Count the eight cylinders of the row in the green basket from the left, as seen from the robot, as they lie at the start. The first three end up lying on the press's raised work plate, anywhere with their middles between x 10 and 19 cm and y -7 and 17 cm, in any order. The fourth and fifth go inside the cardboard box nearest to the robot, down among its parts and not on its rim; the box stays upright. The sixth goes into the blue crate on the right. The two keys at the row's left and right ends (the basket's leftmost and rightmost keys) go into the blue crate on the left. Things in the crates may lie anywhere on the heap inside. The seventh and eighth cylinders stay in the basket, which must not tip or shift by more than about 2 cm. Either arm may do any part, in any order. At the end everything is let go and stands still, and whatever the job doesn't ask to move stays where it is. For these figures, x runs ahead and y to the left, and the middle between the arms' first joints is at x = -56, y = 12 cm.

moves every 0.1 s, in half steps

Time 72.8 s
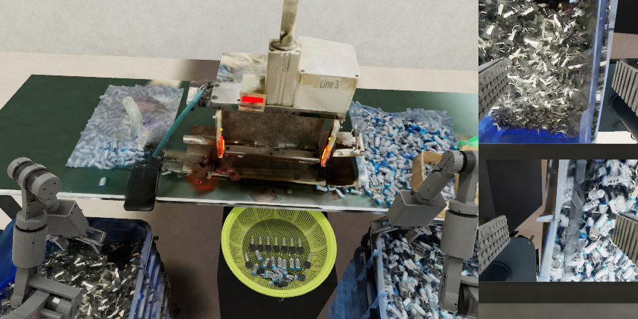C548 R604704357499600501600501497082e614675308 L396704350501600501600499491083e388683312

R494500503e499500501
R473498510e491494508
R448498518503496500500e484492513
R425496524504494501500e477488517
R407498522503494503500e473484521
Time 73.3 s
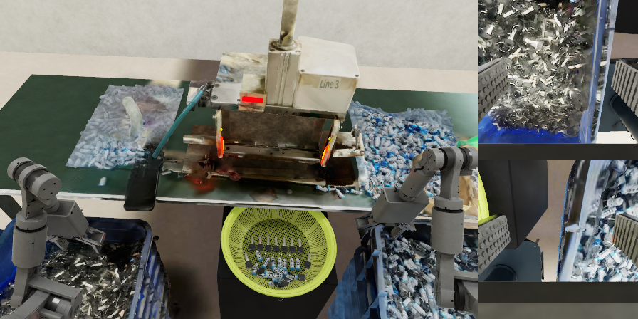C548 R593704361498600503600502498082e611673311 L396704350501600501600499491082e388683312

R391498521503494503500e470480524
R378500514501494501500e467476527
R368502504e463472528
R368504490501496501500e465472527
R373506477e466472525
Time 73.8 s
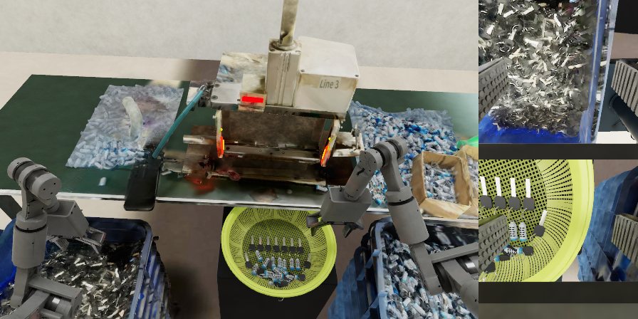C548 R562706362496600505600504499082e604668316 L396704350501600501600499491082e388683312

R384512469497498500500e466468525
R395514460494500497500e466466525
R411516456496502496500e469468523
R427518455497502494500e473472518
R445518459497504494500e476474516
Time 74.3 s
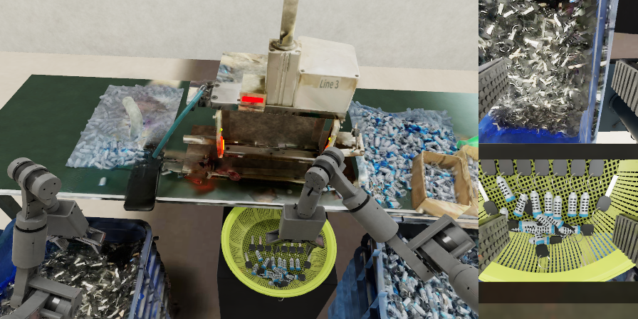C548 R534712350497600501600503495082e596660322 L396704350501600501600499491082e388683312

R460514466497504494500e482478513
R475510474e484482510
R487504487500500497500e492490506
R496500496e494494503
hold
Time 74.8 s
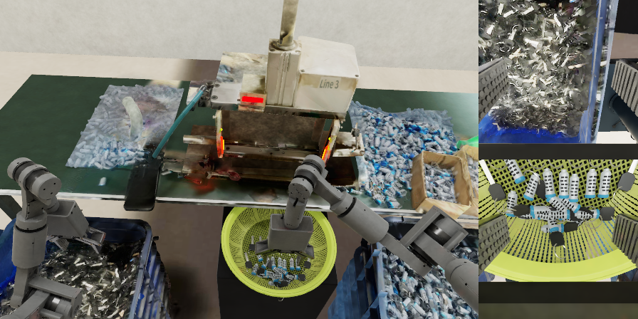C548 R529714345499600499600501493082e593657324 L396704350501600501600499491082e388683312

hold
R501496501
R501496501
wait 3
R491504508504494501460
R484510516508486503460
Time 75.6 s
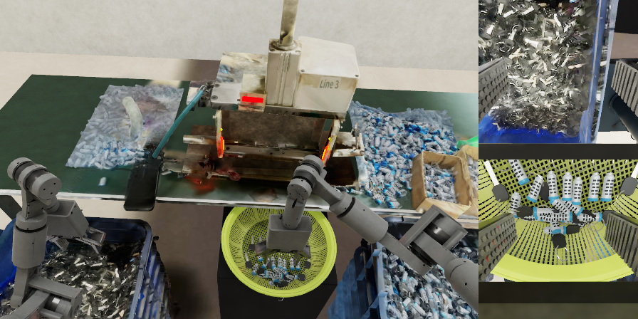C548 R527714347498600501600502497063e593657324 L396704350501600501600499491082e388683312

R484512518508486503460
R487512516507488501471
R486512514507486501491
R483512517508486500500
R483512517510486501500
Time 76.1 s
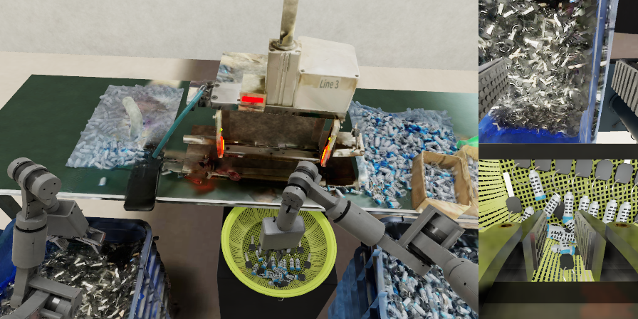C548 R523718351496599509599503510024e593657324 L396704350501600501600499491082e388683312

R486510514508486503500
R487512516507488501500
R484512516508486500500
R486512514508486500500
R486510514507488501500
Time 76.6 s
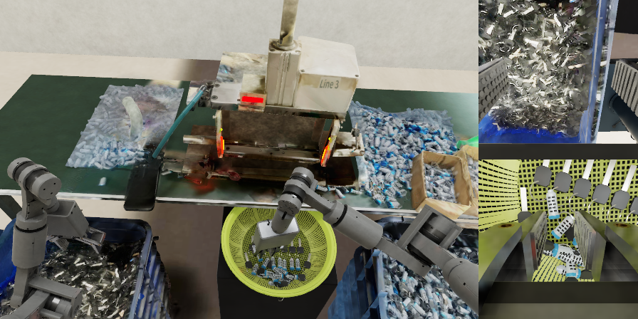C548 R518720356492598517597503524024e592657323 L396704350501600501600499491082e388683312

R491506508503494500500
R493506507504494499500
R490508510506492500500
R490508510506492500500
R493508510506492500500
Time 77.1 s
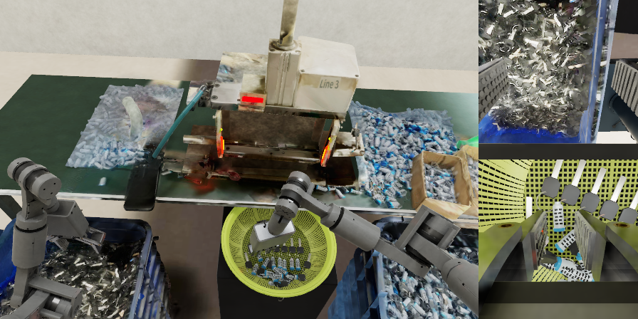C548 R516722358491597521595502531024e592657323 L396704350501600501600499491082e388683312

R493506507504492499500
R494506506504494499500
R493504507504494501500
R494504506
R500506503
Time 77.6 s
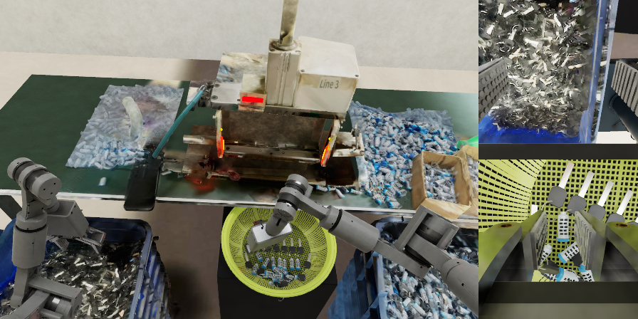C548 R514723360490597523594501535024e592658323 L396704350501600501600499491082e388683312

R500508500
R500508500
R501506499
R501506499
R500506500
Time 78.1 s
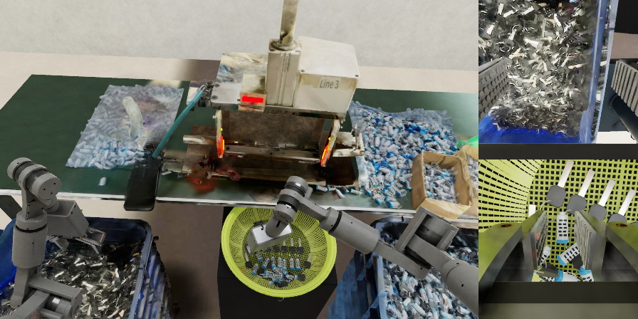C548 R514725360490597523594501535024e592658323 L396704350501600501600499491082e388683312

R500506500
R500504500
R500504500
R500506500
R501506499
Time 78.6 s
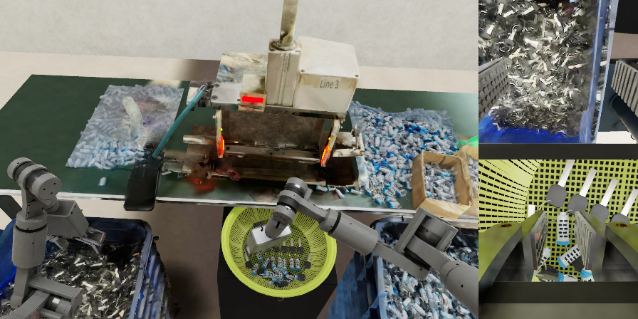C548 R514727360490597523594501535024e592659322 L396704350501600501600499491082e388683312

R501504499
R500504500
R500506500
R500506500
hold
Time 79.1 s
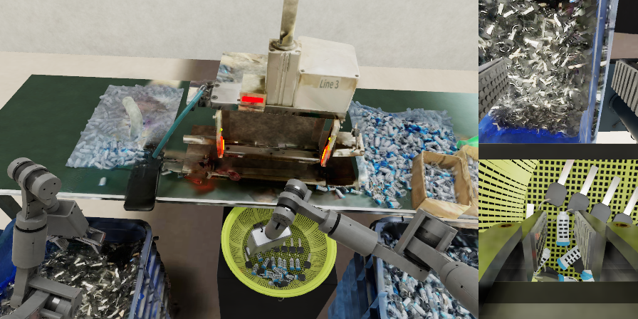C548 R514728360490597523594501535024e592659322 L396704350501600501600499491082e388683312

hold
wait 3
R501510501
R501520501
R503520500
R501514499
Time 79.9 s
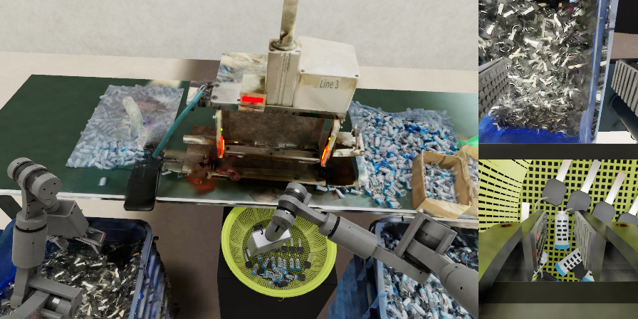C548 R514731361490597523594501535024e592661321 L396704350501600501600499491082e388683312

R501510499
R500504500500500500495
R500502500500500500495
R500500500500500500493
R500500500500500500493
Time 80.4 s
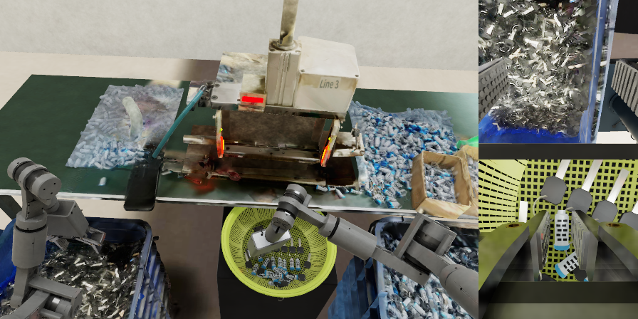C548 R514732361490597523594501535017e592661321 L396704350501600501600499491082e388683312

R500500500500500500493
R500500500500500500494
R500500500500500500495
R500500500500500500495
R500500500500500500495
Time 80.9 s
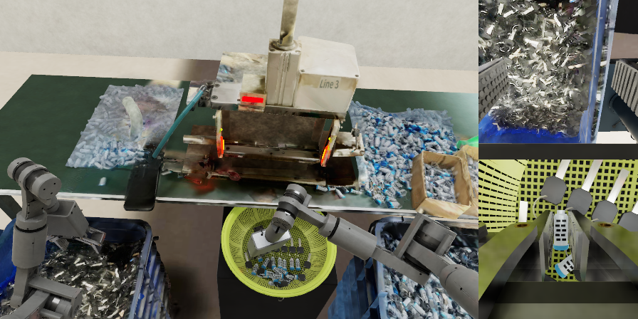C548 R514732361490597523594501535012e592661321 L396704350501600501600499491082e388683312

R500488500500500500507
R500476500
R501472501
R500472503
R499472501
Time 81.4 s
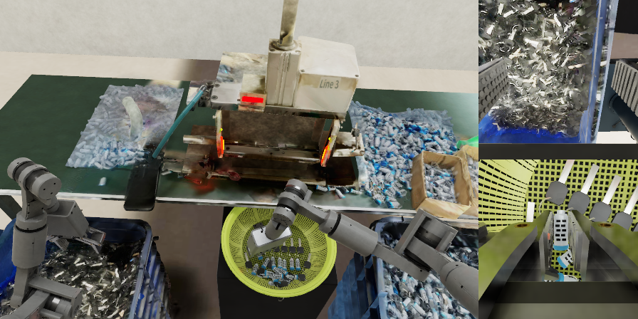C548 R514727360490597523593501536012e592659322 L396704350501600501600499491082e388683312

R499476501
R500488503
hold
hold
hold
R501492507504502499500e499492504
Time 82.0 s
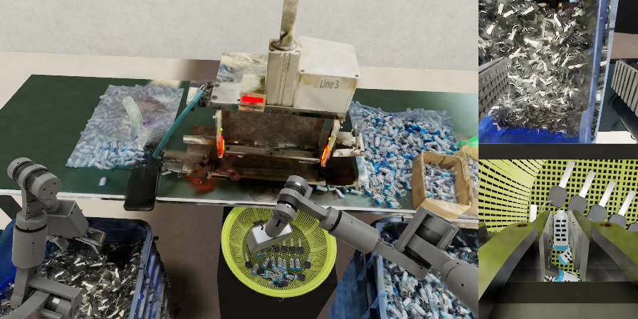C548 R514724360490597524593501535012e591656324 L396704350501600501600499491082e388683312

R501468530511506497500e496468518
R501436555520510497500e494440531
R504406578530516499500e493414541
R505380593538522499500e493390544
R508356602544524502500e490374541
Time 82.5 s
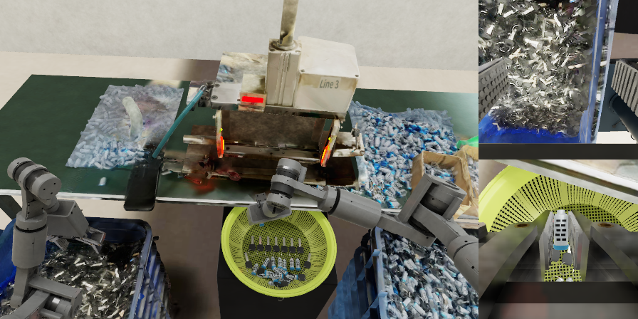C548 R515706376496590544597493521012e590640331 L396704350501600501600499491082e388683312

R511340599545522506500e494366531
R514334591545522509500e496366521
R515338578542522509500e493376510
R514356562537518509500e494392500
R510386544528512509500e500418497
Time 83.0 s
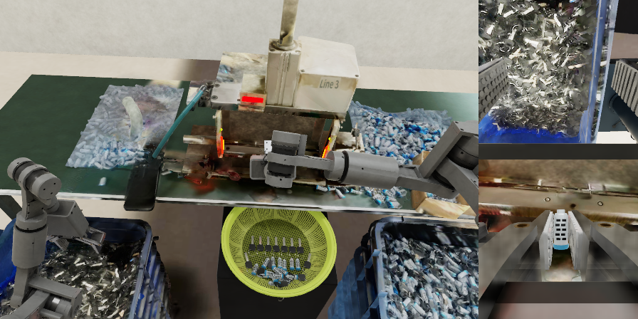C548 R519662399504564577600498497012e588606336 L396704350501600501600499491082e388683312

R507430524517506506500e501450496
R503474508507502501500e501480499
R501494501
hold
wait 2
R501508510
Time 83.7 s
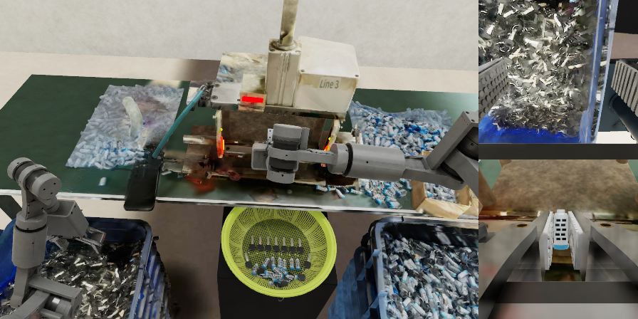C548 R519655402504559580600500495012e589600336 L396704350501600501600499491082e388683312

R500514520
R503516523
R503516523
R503516523
R501516521
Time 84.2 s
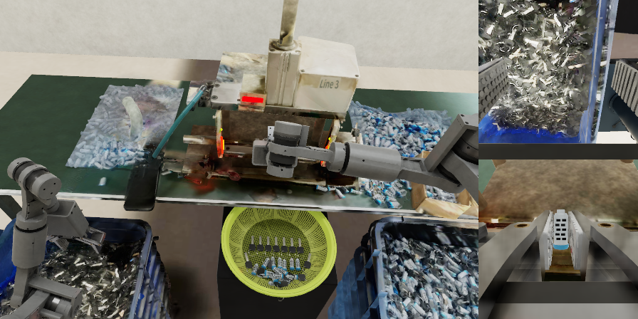C548 R520659409504559581600501494012e589603336 L396704350501600501600499491082e388683312

R503516520
R501516521
R503516523
R501516521
R503516523
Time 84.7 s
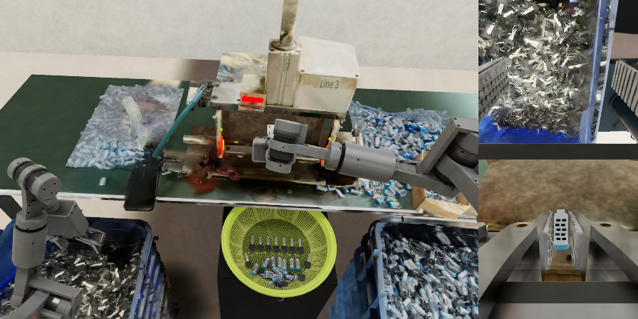C548 R521663415504559581600501494012e589606336 L396704350501600501600499491082e388683312

R501516521
R501512516
R501508510
R501504504500500500515
R500502500500500500515
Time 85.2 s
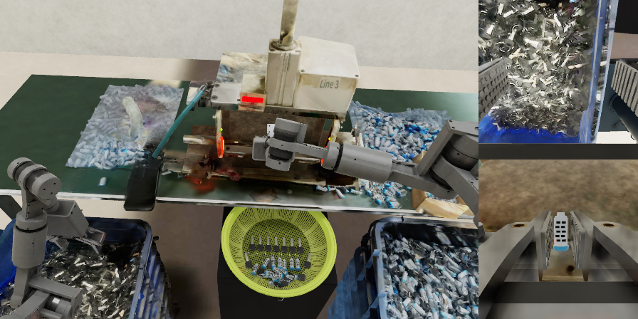C548 R521665418505559580600500494019e588607336 L396704350501600501600499491082e388683312

R500500500500500500512
hold
hold
hold
hold
R499494490
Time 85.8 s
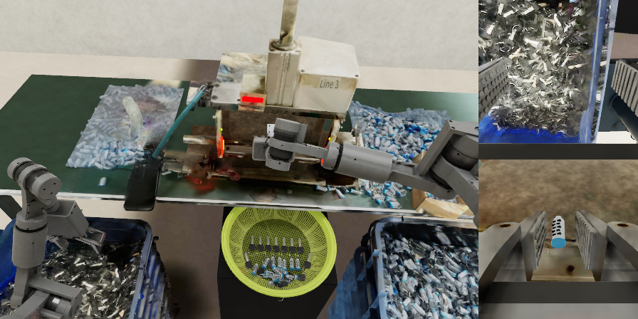C548 R521665418505559581600500494025e588607336 L396704350501600501600499491082e388683312

R499488479
R497484477
R499482479
R499484479
R497484477
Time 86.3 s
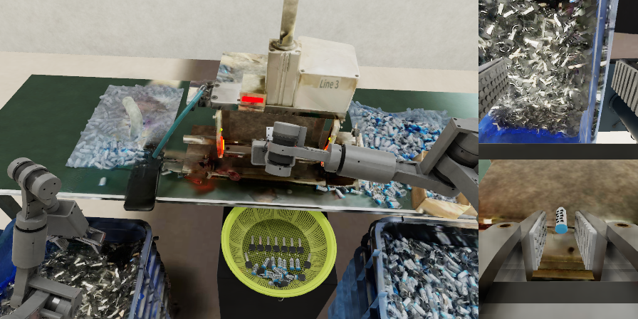C548 R520662412504559580600500495025e589605336 L396704350501600501600499491082e388683312

R499488484
R499488484
R497486480
R496484479
R499484479
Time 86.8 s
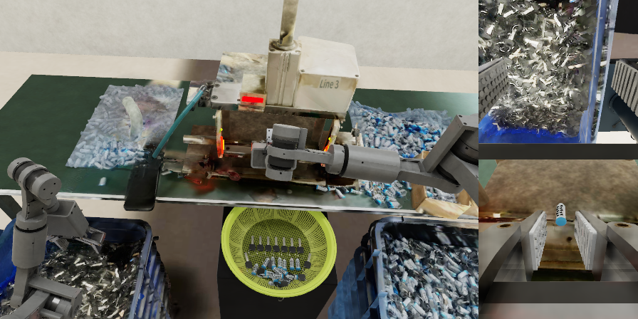C548 R520659406504559580600500495025e589603336 L396704350501600501600499491082e388683312

R499484479
R497482477
R499488484
R500496494
hold
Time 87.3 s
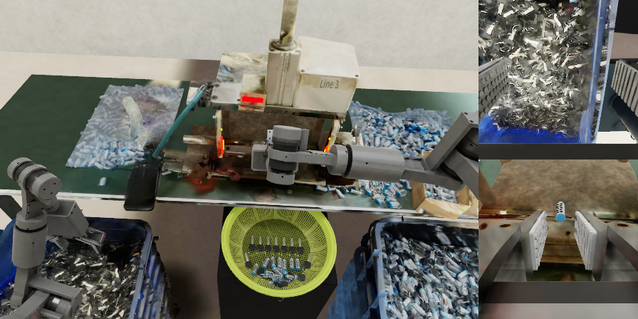C548 R519656402504559580600500495025e589603336 L396704350501600501600499491082e388683312

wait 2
R507574479477500494500e497532503
R520726412429498486500e493602504
R523814339395494486500e493654496
R510684391438498494500e494596494
R503596429466500500500e496556493
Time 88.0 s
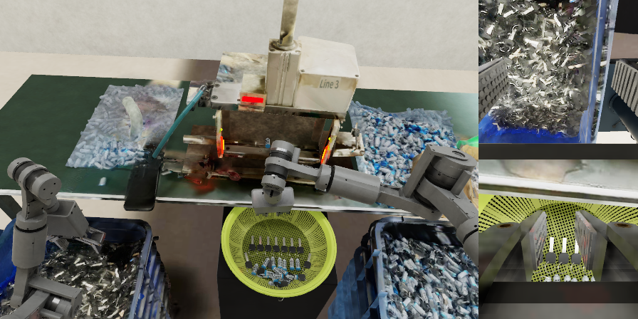C548 R523703378509592537600490501025e588623335 L396704350501600501600499491082e388683312

R496552453477498500500e497532494
R503518486493500499500
hold
hold
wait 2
R507542476480504506500e510530496
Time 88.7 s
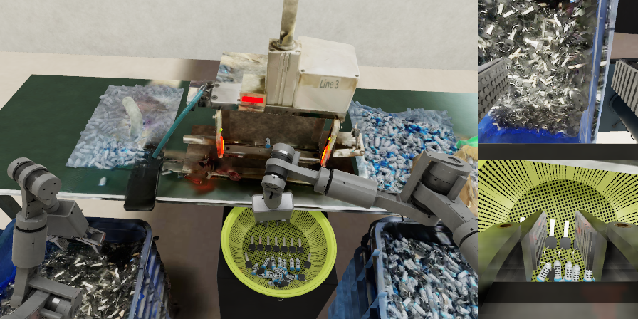C548 R523709373508596528600491502025e588628334 L396704350501600501600499491082e388683312

R514612429446512517500e527582482
R516620419441516520500e530590476
R510558459472510511500e516546487
R503512492496504501500
hold
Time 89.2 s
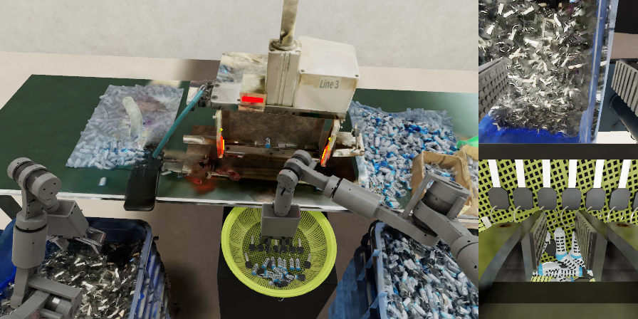C548 R526726361500600500600500495025e592640331 L396704350501600501600499491082e388683312

hold
hold
hold
R500512500
R500524500
R500516500
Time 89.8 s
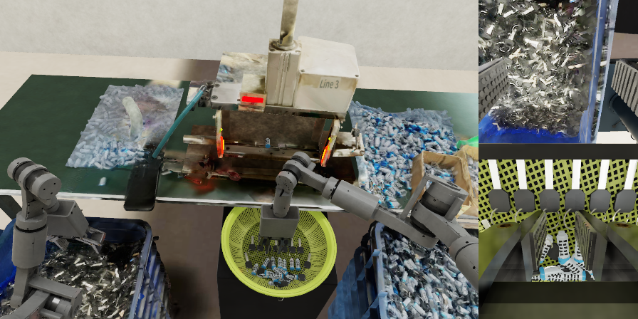C548 R525728362499600500600501495025e592641331 L396704350501600501600499491082e388683312

R501516499
R500522500
R499514499
R500508497
R500508494
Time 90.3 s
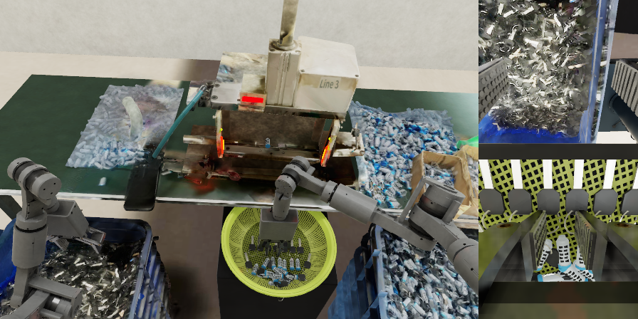C548 R525731362499600500600501495025e591643330 L396704350501600501600499491082e388683312

R500506489
R500502486
R500500489
R500500494
R500500497500500500495
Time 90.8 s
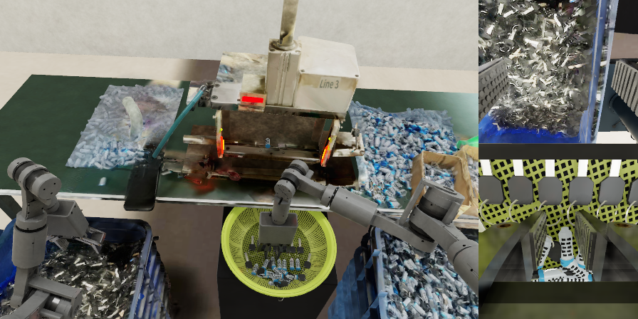C548 R524732359499600500600501496025e592644330 L396704350501600501600499491082e388683312

R500500500500500500495
R500500500500500500495
R500502500500500500493
R500502500500500500493
R500500500500500500493
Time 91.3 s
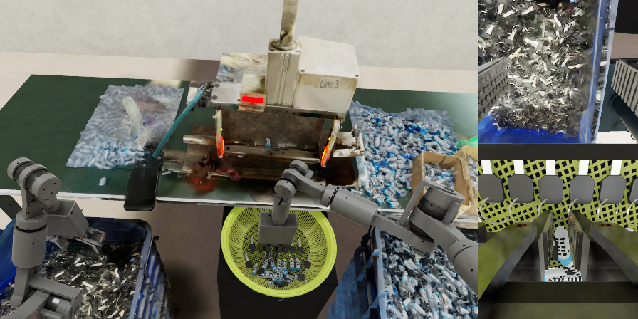C548 R524732359499600500600501496013e592644330 L396704350501600501600499491082e388683312

R500500500500500500495
R500500500500500500495
R500500500500500500495
R500500500500500500507
hold
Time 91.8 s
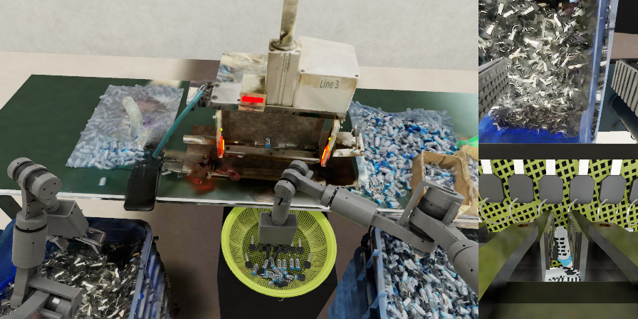C548 R524732359499600500600501496012e592644330 L396704350501600501600499491082e388683312

R500488500
R500476500
R500472500
R499472501
R500472503
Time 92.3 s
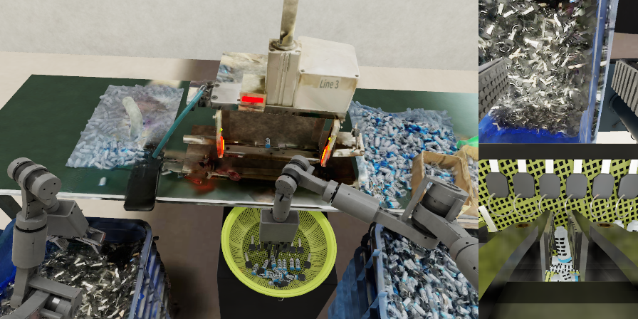C548 R525727358499600500600501496012e592641331 L396704350501600501600499491082e388683312

R501476501
R500488500
hold
hold
hold
R514494509e510496501
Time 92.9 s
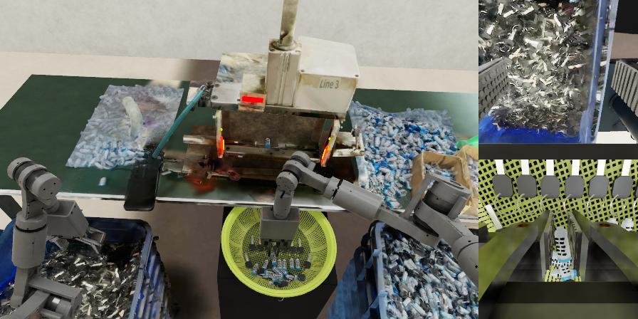C548 R525724359499600500600501496012e595639331 L396704350501600501600499491082e388683312

R558478530501504496500e534482506
R614456555501508490500e568464509
R664432571501512487500e595446507
R698408574504516484500e617430499
R722386564504516484500e630416486
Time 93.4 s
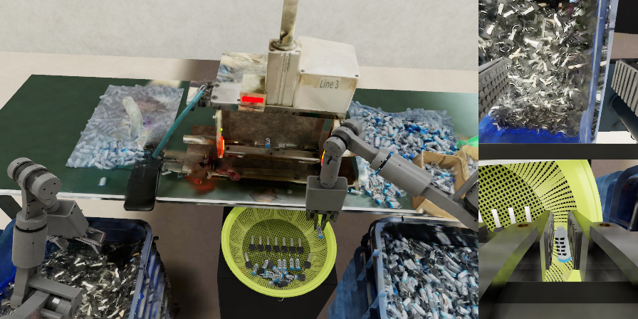C548 R565707374510599500599490486012e616626331 L396704350501600501600499491082e388683312

R729370543504516484500e636408472
R728362522506518486500e630406455
R715360498504518487500e622408444
R691368479503518489500e602416438
R650388472503514492500e579430441
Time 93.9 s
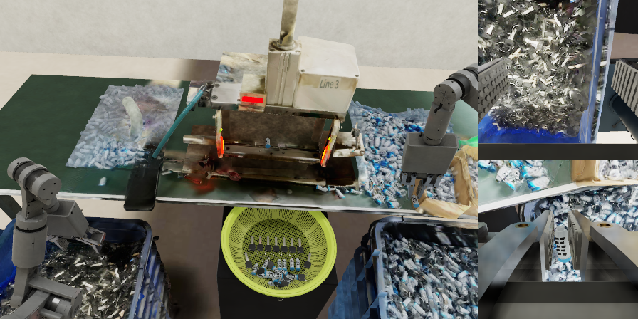C548 R620672375522597500594479472012e646604320 L396704350501600501600499491082e388683312

R612414471503510494500e558446451
R565450480501506496500e534468469
R524482493e511488489
R504498499
hold
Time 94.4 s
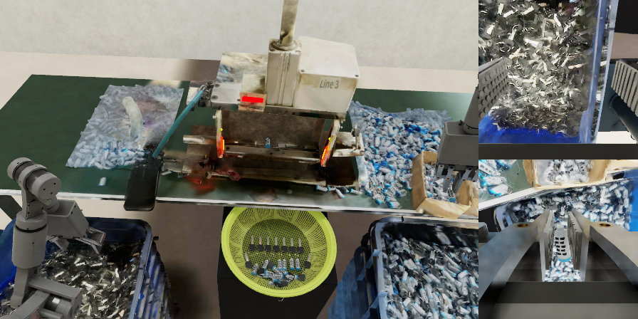C548 R632662371525597500592477468012e653598314 L396704350501600501600499491082e388683312

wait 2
R501510516501498504500e500504500
R511536559507496516500e501518501
R535564603513496521500e503536503
R569584620518498518500e503546503
R596590611520500514500e506548500
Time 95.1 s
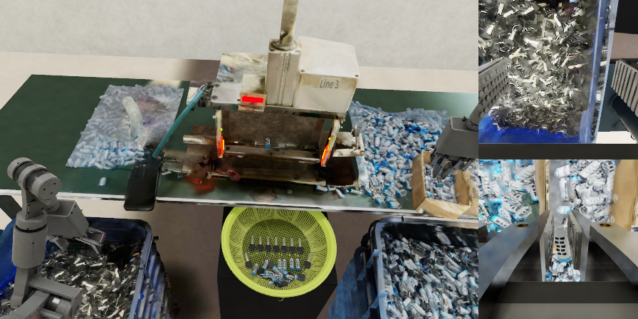C548 R642676395510598514595494471012e654604314 L396704350501600501600499491082e388683312

R606580581517502506500e506540497
R575554541510502501500e504526499
R531522511e501510499
R504504501
hold
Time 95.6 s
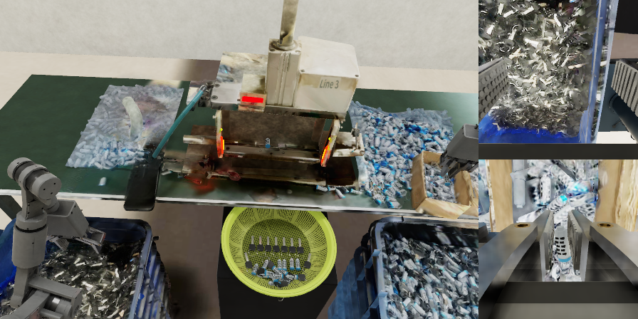C548 R655685403509598520595497470012e655609314 L396704350501600501600499491082e388683312

hold
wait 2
R500512500
R500524500
R500528497
R500530497
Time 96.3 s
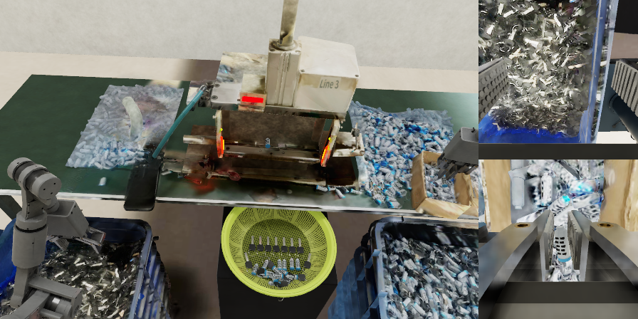C548 R655689403509597520595497470012e655611314 L396704350501600501600499491082e388683312

R500528500
R500520500
R501514499
R500506500500502500514
R500502500500502500510
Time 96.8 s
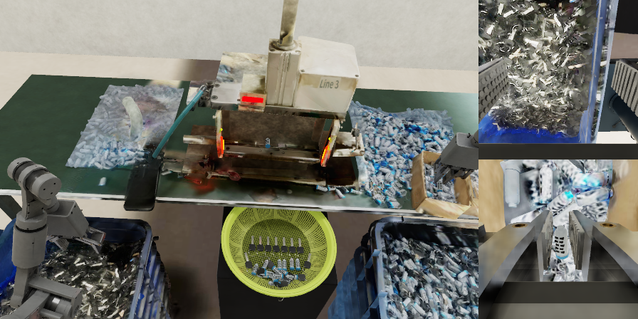C548 R655693403509598520595498469017e654613314 L396704350501600501600499491082e388683312

R500500500500500500508
hold
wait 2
R500488500
R500476500
R500472500
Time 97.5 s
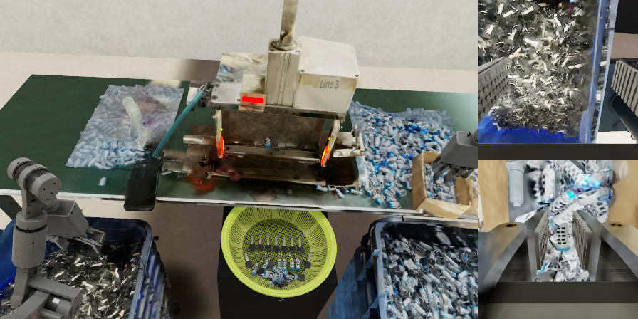C548 R654691403509598520595498470021e654612314 L396704350501600501600499491082e388683312

R500472500
R500482500
R500482503
R500474500
R499470501
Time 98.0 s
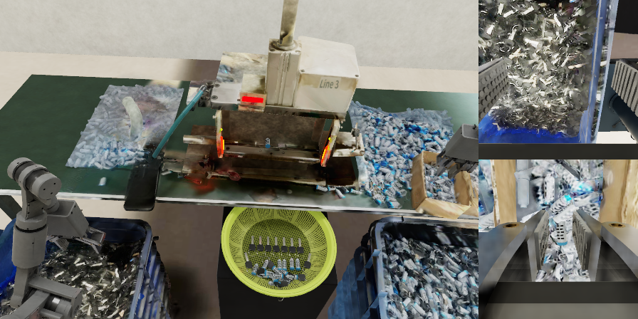C548 R654685403509598520595498469021e654609314 L396704350501600501600499491082e388683312

R500472503
R499482501
R500494500
hold
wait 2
R484496499e499500501
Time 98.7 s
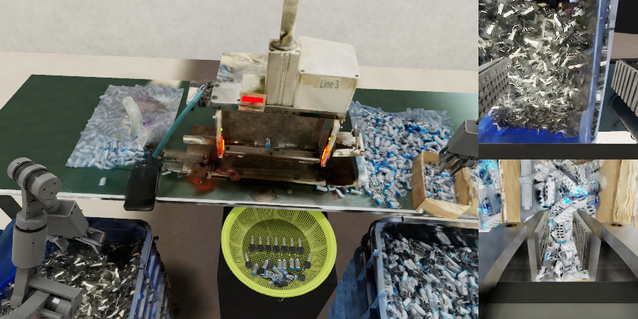C548 R654682403509598520595497469021e654607315 L396704350501600501600499491082e388683312

R442490496499500504500e494500506
R394482487499498507500e489500508
R359474471497498508500e486498511
R343472453496496507500e482498516
R347470440496496504500e480498517
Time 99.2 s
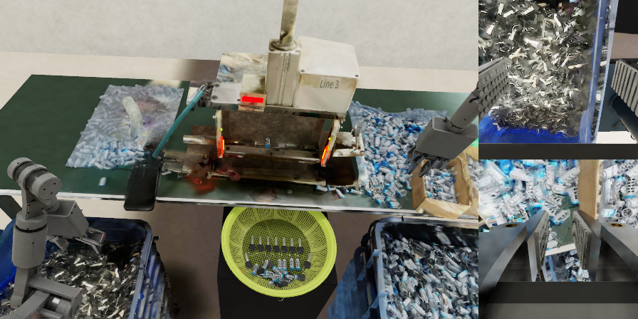C548 R622675395503598517595502469021e651607317 L396704350501600501600499491082e388683312

R366474428493496501500e479498516
R393478429494496500500e480498514
R424484440e487498510
R459490465500498497500e493498504
R487496487e496500504
